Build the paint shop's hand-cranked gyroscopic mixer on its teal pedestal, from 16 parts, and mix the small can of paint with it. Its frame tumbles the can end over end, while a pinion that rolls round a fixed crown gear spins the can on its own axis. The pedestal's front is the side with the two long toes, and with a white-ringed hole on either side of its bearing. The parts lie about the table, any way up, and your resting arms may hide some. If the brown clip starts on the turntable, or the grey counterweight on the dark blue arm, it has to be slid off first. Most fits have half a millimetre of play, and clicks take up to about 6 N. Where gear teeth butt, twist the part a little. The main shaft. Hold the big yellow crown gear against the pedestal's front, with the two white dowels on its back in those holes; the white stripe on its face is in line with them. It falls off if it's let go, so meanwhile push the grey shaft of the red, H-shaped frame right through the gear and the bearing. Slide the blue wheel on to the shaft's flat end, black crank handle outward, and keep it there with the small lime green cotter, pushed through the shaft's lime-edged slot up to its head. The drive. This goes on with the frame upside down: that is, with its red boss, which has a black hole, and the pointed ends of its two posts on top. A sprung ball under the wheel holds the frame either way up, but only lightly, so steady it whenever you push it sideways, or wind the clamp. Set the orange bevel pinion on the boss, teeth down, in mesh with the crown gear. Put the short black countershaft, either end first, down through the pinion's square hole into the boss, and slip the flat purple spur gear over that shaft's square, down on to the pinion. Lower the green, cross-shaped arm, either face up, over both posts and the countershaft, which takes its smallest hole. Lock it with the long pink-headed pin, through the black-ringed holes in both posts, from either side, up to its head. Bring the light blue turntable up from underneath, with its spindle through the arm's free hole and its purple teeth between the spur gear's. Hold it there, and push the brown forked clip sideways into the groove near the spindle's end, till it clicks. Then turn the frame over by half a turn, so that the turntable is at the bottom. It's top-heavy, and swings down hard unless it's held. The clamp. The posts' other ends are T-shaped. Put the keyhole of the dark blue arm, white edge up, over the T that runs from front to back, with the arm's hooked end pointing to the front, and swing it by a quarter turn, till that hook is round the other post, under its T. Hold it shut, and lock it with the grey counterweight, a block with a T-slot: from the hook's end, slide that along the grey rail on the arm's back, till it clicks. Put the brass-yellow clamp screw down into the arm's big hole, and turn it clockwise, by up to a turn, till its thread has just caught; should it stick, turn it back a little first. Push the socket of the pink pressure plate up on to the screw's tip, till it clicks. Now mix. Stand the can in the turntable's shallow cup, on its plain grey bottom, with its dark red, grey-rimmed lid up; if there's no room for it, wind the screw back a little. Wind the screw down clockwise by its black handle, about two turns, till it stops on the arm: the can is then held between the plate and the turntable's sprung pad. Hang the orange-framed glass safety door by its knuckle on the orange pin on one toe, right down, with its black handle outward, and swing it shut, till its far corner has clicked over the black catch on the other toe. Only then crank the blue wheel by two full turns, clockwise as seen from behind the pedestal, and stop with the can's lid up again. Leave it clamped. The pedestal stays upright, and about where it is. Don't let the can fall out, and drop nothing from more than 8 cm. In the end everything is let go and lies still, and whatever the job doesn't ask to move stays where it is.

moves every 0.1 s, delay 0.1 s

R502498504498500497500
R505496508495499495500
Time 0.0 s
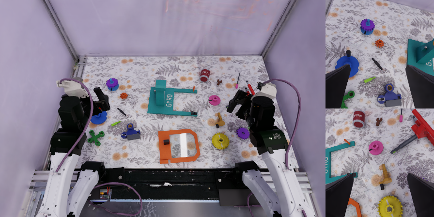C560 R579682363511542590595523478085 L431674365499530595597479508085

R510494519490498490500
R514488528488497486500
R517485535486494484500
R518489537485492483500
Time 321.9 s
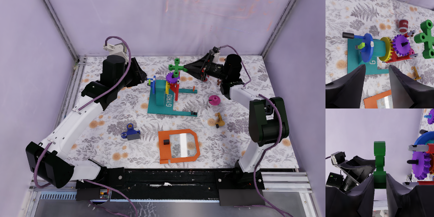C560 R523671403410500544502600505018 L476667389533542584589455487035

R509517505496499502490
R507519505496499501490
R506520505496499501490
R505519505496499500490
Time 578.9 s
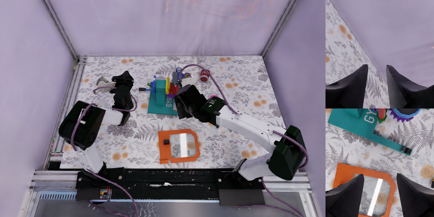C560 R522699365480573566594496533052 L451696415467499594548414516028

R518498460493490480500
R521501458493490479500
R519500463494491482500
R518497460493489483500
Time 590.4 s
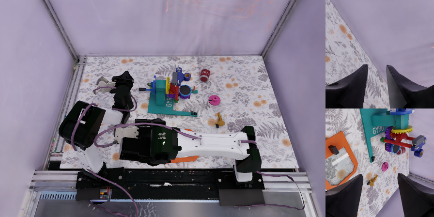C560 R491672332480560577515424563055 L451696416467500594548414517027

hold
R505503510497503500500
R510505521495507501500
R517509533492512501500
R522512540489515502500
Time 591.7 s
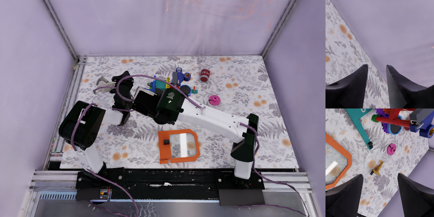C560 R509678360506573568543437564055 L451696416467500594548414517028

R527513523486514508500
R524511520487512508500
R526511520488513509500
R528511520488514510500
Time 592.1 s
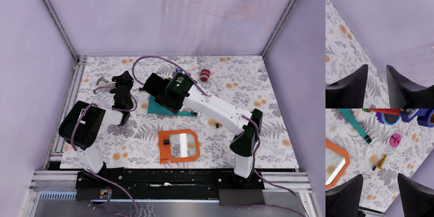C560 R519680368512579560556445562055 L451696416467500594548414517027

R524510516488512509500
R528510517488514510500
R529510516488514511500
R524509512490512511500
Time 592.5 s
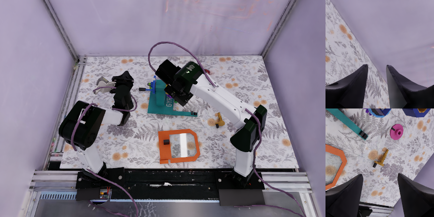C560 R529683375516584551569453556055 L451696416467500594548414517027

R528508513490514512500
R529508512490514513500
R525507509491512512500
R529506510491514513500
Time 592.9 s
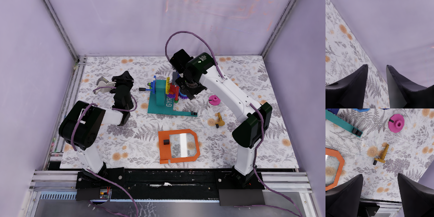C560 R540685381517589543581462546055 L451696416467500594548414517027

R530506509491515514500
R524505507492512513500
R524512508490513512500
R522520508488512512500
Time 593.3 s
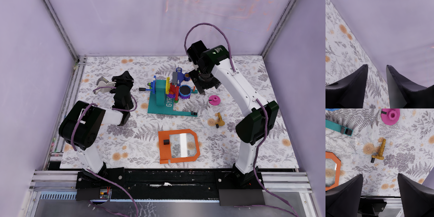C560 R551686384517592535590471533055 L451696416467500594548414517027

R514519505489509510500
R512528503486508509500
R510532502485507507500
R508534501484507507500
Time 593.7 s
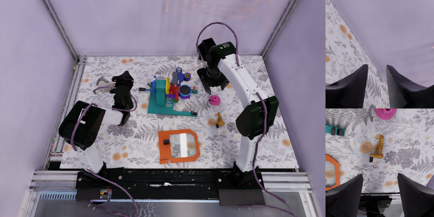C560 R557693387516596523594478527055 L451696416467500594548414517027

R510539500482508507500
R513539499481509508500
R512533498484508508500
R512533495483509508500
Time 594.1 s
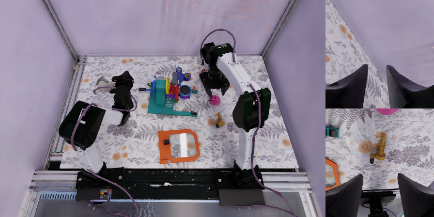C560 R563707389516599505596483522055 L451696416467500594548414517027

R512533493483510509500
R510529492484509509500
R510528491484509509500
R507522490486508509500
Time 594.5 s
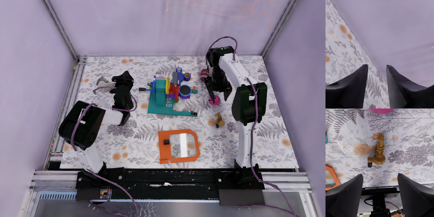C560 R567716388515599491598487516055 L451696416467500594548414517027

R504517490488508508500
R502513491490507508500
R501510492491506508500
R500507492492506508500
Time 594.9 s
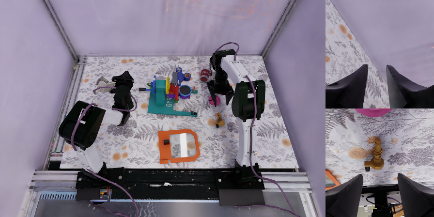C560 R571723387512597481599490512055 L451696416467500594548414517027

R500505492493505507500
R500505491493505507500
R500505491493505507500
R500506491492505507500
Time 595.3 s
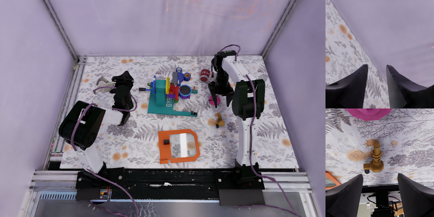C560 R572726387510597477599492509055 L451696416467500594548414517027

R500505491493505507500
R499502491494504506500
R497498492495504506500
R496497492496503506500
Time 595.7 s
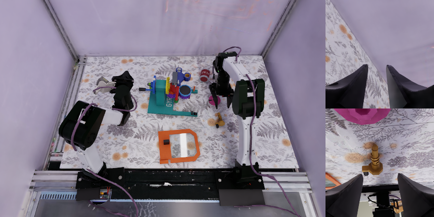C560 R573728386509596474599493507055 L451696416467500594548414517027

R496497492496503506500
R496497492496503506500
R497497493496503505500
R497497495497502504500
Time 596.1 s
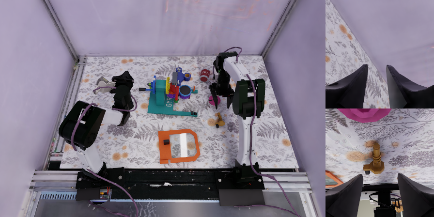C560 R573728385506596472600495506055 L451696416467500594548414517027

R498498497498501503500
R498499499
hold
hold
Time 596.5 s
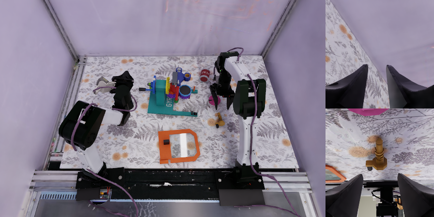C560 R572727384502595470600499504055 L451696416467500594548414517027

hold
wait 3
R501508498500499500492
R501514495500500500492
R501522492500500500493
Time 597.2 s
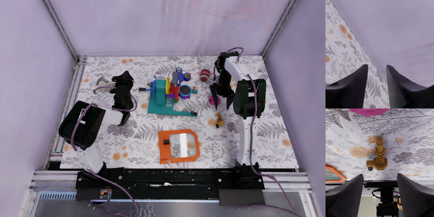C560 R572728384502595470600499504048 L451696416467500594548414517027

R502526490
R501523494
R501515499505500501500
R500510502506499501500
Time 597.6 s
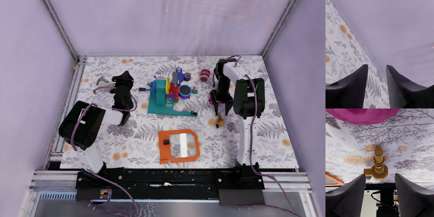C560 R572736379502594465600499504047 L451696416467500594548414517027

R500507502506499501500
R499505501506499501500
R499504500506499501500
R499502501506500501500
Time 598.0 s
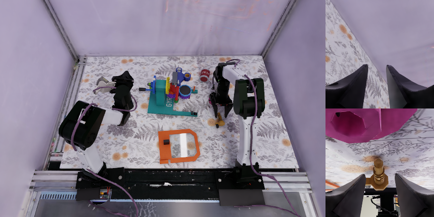C560 R572740378502594465600499504047 L451696416467500594548414517027

R499500501506500501500
R499499501506500501500
R499497502506499501500
R499494502506500501500
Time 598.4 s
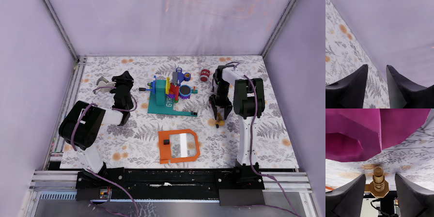C560 R572742377502594465600499504047 L451696416467500594548414517027

R499494504506499501500
R499494504506499501500
R499493504506499501500
R499493504506500501500
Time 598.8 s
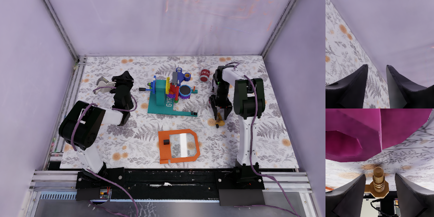C560 R572742377502594466600499504047 L451696416467500594548414517027

R499494504505500500500
R499495503503500500500
R500498501
hold
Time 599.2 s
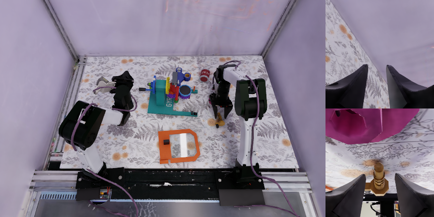C560 R572741379502596471600499504047 L451696416467500594548414517027

R500501498
R500501498
R500501498
R500501498
R500501498
R500501498
R500501498
R500500498
R500501498499500500460
R500500498499500500460
R500500498499500500465
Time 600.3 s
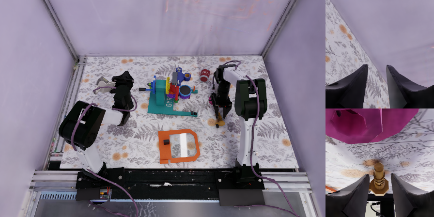C560 R572741379502596471600499504016 L451696416467500594548414517027

R500500499499500500485
R500500499499500500485
R501500498499500500485
R501488499
R501476499
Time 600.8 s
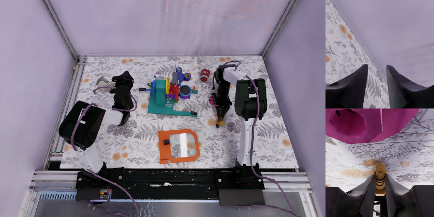C560 R572741378502595470600499504016 L451696416467500594548414517027

R500466499
R499459502
R499465504503500500490
R499473503503500500490
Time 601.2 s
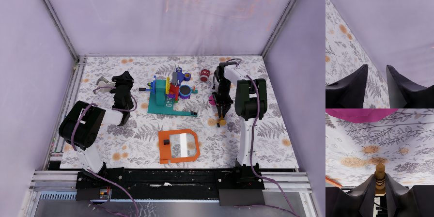C560 R572734377502595467600499504016 L451696416467500594548414517027

R500482503503500500490
R500487504
R500489505504500501490
R499489506504500501490
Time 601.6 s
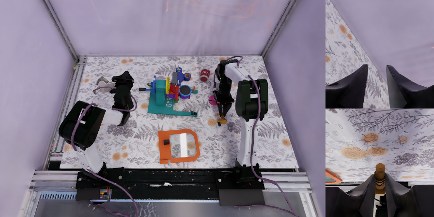C560 R573732377502594467600499504016 L451696416467500594548414517027

R499490506504500501490
R499492506503500500490
R499496503
hold
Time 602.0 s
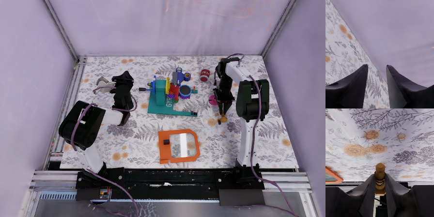C560 R572729379502595470600499504016 L451696416467500594548414517027

R500502499
R501502499
R500502499
R500502499
hold
R500502499
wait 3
L501504502497502501500
L502508504494504502500
L504517506488508504500
L507522508483512505500
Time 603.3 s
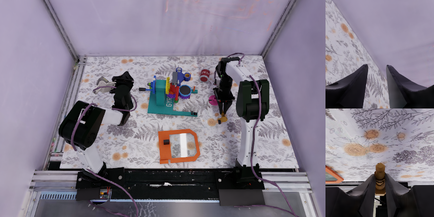C560 R572729378502595470600499504016 L451699416469503595550416520027

L509525506479515505500
L510525503477516504500
L510525496476517502500
L510525492475517500500
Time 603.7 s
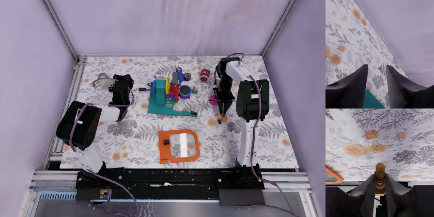C560 R572729378502595470600499504016 L452707418480522596557423529027

R496495496503498498490 L509527485474517499500
R492489493506497495490 L508526481473516497500
R487478486513495491490 L508523475473515495500
R481466486521494488490 L508520471474515494500
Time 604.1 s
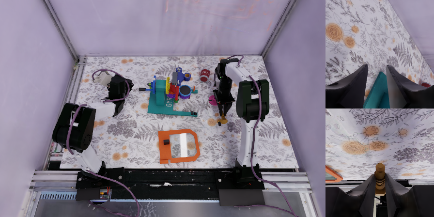C560 R571729374505595469600496505016 L453716414493545589561431540027

R485470493520495491490 L507511476481511494500
R488471495524497491490 L507508472481510493523
R491478493525498490490 L507506469480510492523
R493482485526498489490 L506502464478510490517
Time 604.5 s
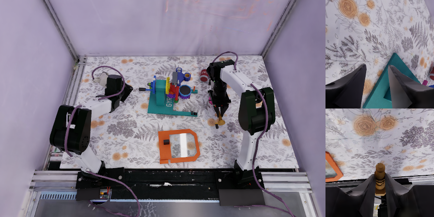C560 R566719369514598485599488510016 L454721407503561579562437546041

R488477486530497490490 L506499460477510488500
R483479504534498492490 L507497455476509486500
R481484518535500493490 L509495451475509485500
R475488532534502495490 L511496453474508484500
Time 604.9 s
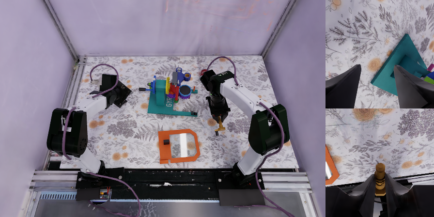C560 R562713360523597508597477511016 L454722398515576564560442555050

R470490539534503497490 L513497456474507483500
R466486540535503499490 L515499462474506482500
R463481538537504501490 L516502465473505481500
R461476535537504504490 L516504467472503481500
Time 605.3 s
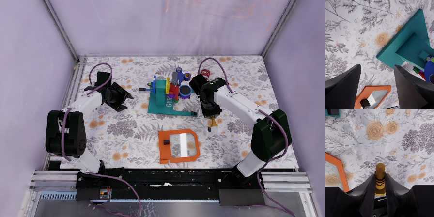C560 R553711366526590535595470505016 L456720387531584544555447564050

R459472533538505507490 L516505468471502480500
R458468530537505509490 L516501469472501479500
R457466527537505511490 L516495472472500479500
R456463523536506514490 L516490474473499478500
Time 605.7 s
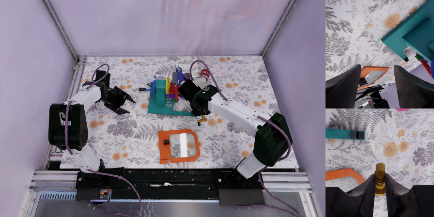C560 R541706370522578558597474498016 L459722381545586523548454575050

R456461520536506516490 L515487476473498477500
R457457516535507518490 L515483477472496477500
R457455513534507520490 L514481478472495477500
R454458515531507521490 L513478482473494477500
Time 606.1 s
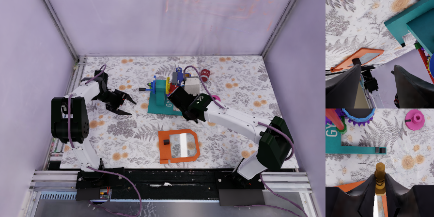C560 R528699371515563576599486492016 L462719378560580508539463584050

R453462517529507522490 L512477484474494477500
R459469519524507519490 L510479487477494481500
R456476521522507518490 L509479489479494482500
R453482523520506518490 L508478491480494483500
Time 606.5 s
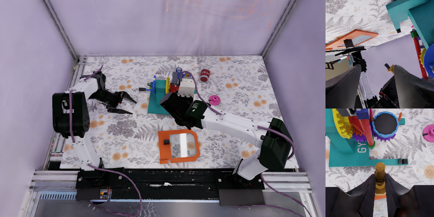C560 R518693372508550586599503489016 L463716377571571498530472591050

R446483524520505519490 L507476494480493482500
R456479521517505517490 L506481495483494485500
R454475520518505519490 L506480496482494485500
R451473519519505521490 L505479497481493484500
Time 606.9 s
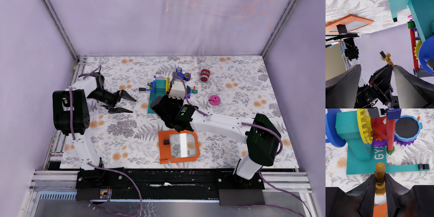C560 R507696375506543590599511488016 L464712377578563495524478595050

R445474518520505523490 L505476500480492483500
R445478514518505523490 L503477501480492483500
R452478512517505522490 L503477500480492484500
R460475510515506521490 L503478501482493485500
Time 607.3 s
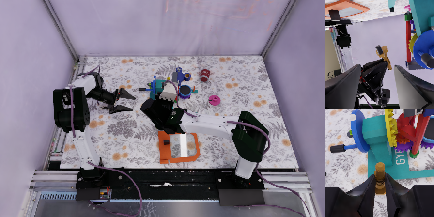C560 R496696378502535594597523489016 L464709379583555493518485597050

R467474509514506520490 L503480500483493487500
R471474509513505518490 L502482500485494488500
R475477508511505516490 L502484500486494489500
R478479507510504514490 L502485501487495490500
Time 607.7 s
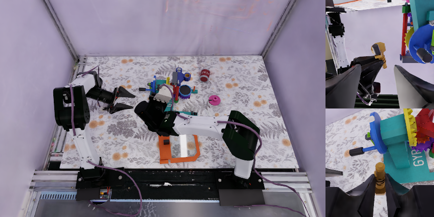C560 R488695379500528596594534490016 L464706380587548492514491599050

R479481505509504513490 L502486501487495491500
R480481504509504513490 L501486501488495491500
R480482503509504513490 L501486501488495491500
R481482504508503513490 L501487501488495492500
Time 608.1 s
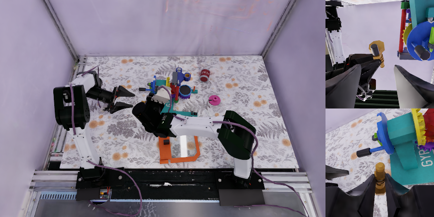C560 R484695379500524597592539490016 L463704380589544493511494599050

R484482504507503511490 L501488500489496492500
R487481504507503510490 L501490499489496493500
R489481504506503509490 L501490499490496494500
R489483504506503509490 L501491499491497494500
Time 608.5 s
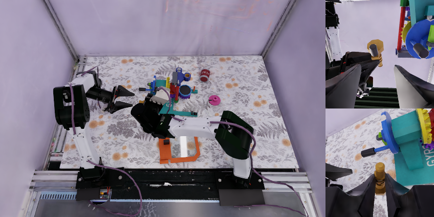C560 R483695379500523597590542491016 L463704381590543493510495599050

R490484503505503508490 L502491499491497494500
R490484503505503508490 L502492499491497495500
R491485503505502507490 L501494499493498496500
R494489502504502505490 L500496499496499498500
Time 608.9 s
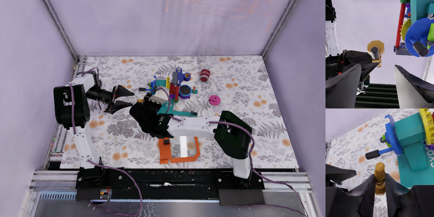C560 R481693379500521598589545490016 L464702381592539493508500600050

R498494502502501503490 L500498499
R499498501
hold
hold
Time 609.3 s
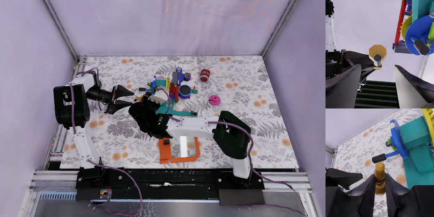C560 R480690380501518598586549490016 L464701381593537492507503600050

hold
L507501499501500501506
L514501498501501501506
L521501498501501502505
L525500496502501502500
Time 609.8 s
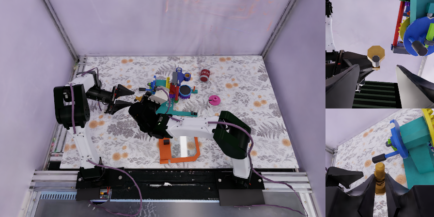C560 R480690380501518598586549490016 L464702381592537493506505600056

L525497495503501502500
L517492497505501501500
L514491499505500501500
L513492499505500500500
